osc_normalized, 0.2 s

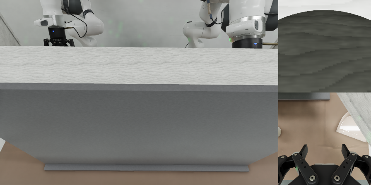R 374 -447 273, 47 0 -88, 0 -100 0, 87. L 775 282 493, 80 0 -59, 0 -100 0, 88. Camera 1055 -30 879, -60 0 -80, -1 100 1

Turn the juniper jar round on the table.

[0.000, 0.000, 0.000, 0.000, 0.000, 0.000, -1.00, 0.000, -0.001, -0.004, 0.000, 0.000, 0.000, -1.00]
